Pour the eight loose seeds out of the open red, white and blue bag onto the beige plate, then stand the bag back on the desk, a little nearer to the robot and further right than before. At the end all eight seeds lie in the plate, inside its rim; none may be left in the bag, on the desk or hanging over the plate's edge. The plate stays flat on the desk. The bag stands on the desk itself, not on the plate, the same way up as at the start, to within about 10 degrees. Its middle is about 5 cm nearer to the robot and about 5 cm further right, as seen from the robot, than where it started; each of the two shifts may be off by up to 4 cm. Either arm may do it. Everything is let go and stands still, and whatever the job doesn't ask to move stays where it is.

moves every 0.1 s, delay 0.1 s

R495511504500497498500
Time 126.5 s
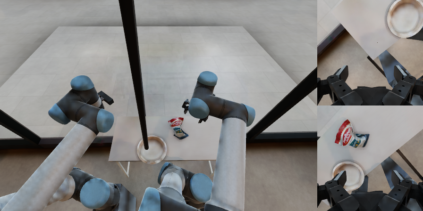C552 R552665359499600502576502435085 L428667351501600500577499437085

R490521508500494497500
R483538513501489495500
R480548516501487493500
R477558519501484491500
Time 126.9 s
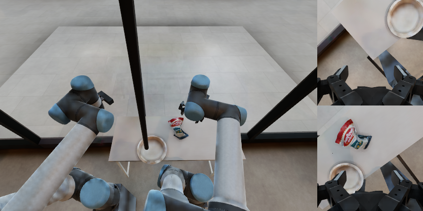C552 R548674362503600504582499442085 L428667351501600500577499437085

R476560520500482490500
R477562519500480490500
R478562519500479489500
R482562518501477488500
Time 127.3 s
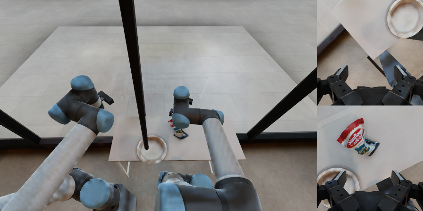C552 R539695370515599508592489463085 L428667351501600500577499437085

R484561518501475487500
R489556515501474486500
R493550514501474486500
R499539510501477488500
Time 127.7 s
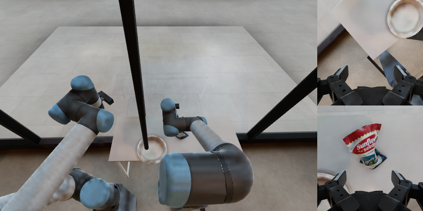C552 R534715377527595517596474492085 L428667351501600500577499437085

R502532507500480489500
R503521502500487492500
R502514500499491495500
R501507498499496498500
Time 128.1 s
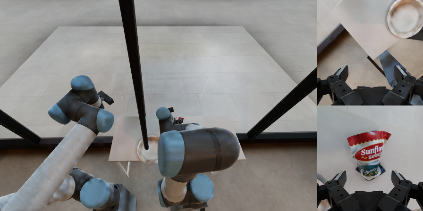C552 R534726381534590527591462513085 L428667351501600500577499437085

R500504498
R500503497
R500502497
R500502497
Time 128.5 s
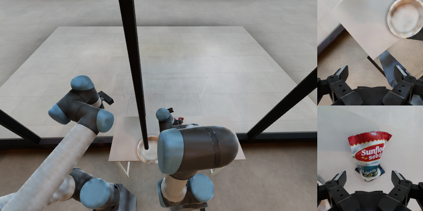C552 R535726381534590527591461515085 L428667351501600500577499437085

R500502497
R500502497
R500502497
R500501498
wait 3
R505510501
R510520503
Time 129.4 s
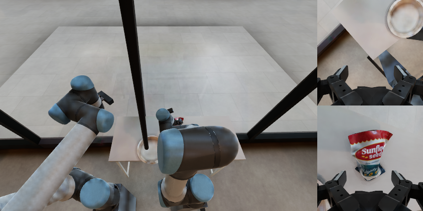C552 R535727380534590526591461515085 L428667351501600500577499437085

R515533506
R516538508
R515535507
R512528506
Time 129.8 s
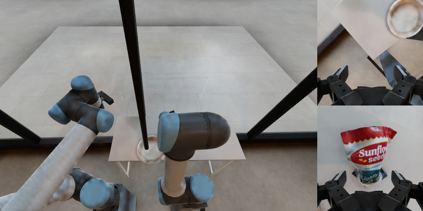C552 R539738383535590527591461515085 L428667351501600500577499437085

R508518504
R505513503
R502506502
R501503501
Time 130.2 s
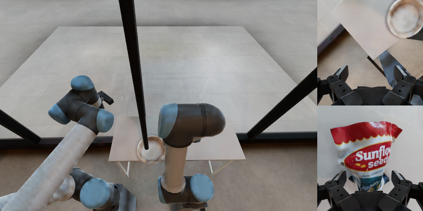C552 R542745384535590526591461515085 L428667351501600500577499437085

hold
hold
R501501501500501500460
R501500501500501500460
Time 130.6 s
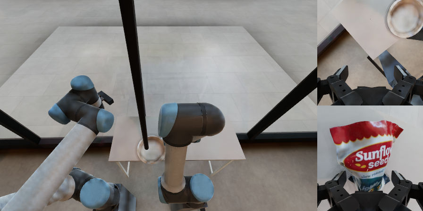C552 R542745384535590526591461515084 L428667351501600500577499437085

R500500501500501500460
R500500500501500500460
R500500500501500500460
R500500500500500500460
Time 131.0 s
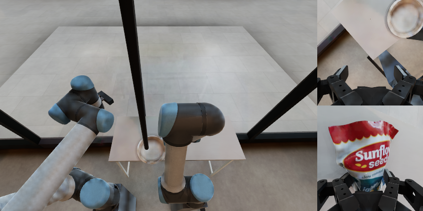C552 R542745384535590527591461514055 L428667351501600500577499437085

R500500500500501500460
hold
hold
hold
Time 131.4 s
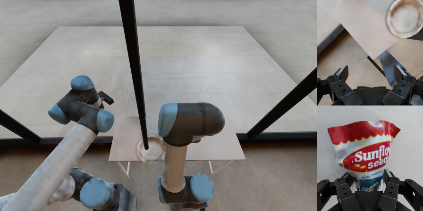C552 R542745384535590526591461514055 L428667351501600500577499437085

hold
R497489497499498500490
R495479494498497499490
R488473483492491495490
R482476473487486492490
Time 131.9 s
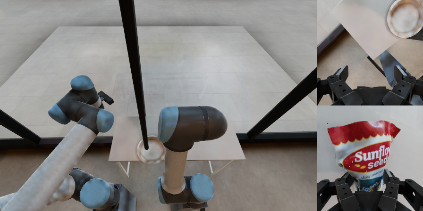C552 R541740383535590525590460517055 L428667351501600500577499437085

R472481459485482490490
R467485452486483491490
R463491446488485492490
R463494445489487493490
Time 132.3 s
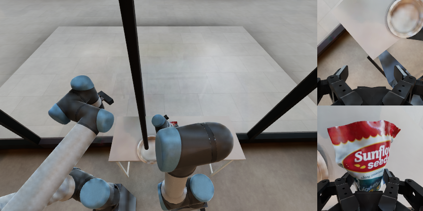C552 R530734365542589516577455545055 L428667351501600500577499437085

R462497444490489494490
R463497444491490494490
R463498444492491495490
R463498445493492495490
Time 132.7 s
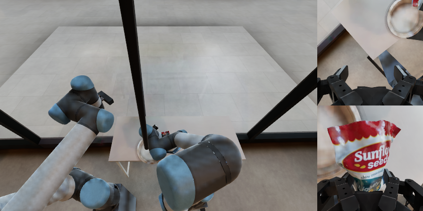C552 R519733346547587512568455558055 L428667351501600500577499437085

R466499451494493496490
R470499458496494497490
R479499471497496499490
R486499480
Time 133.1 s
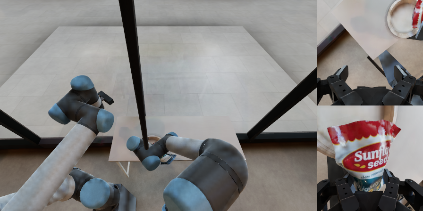C552 R508733328551586510560456567055 L428667351501600500577499437085

R494499492
R497499497
R499498501
R499498501
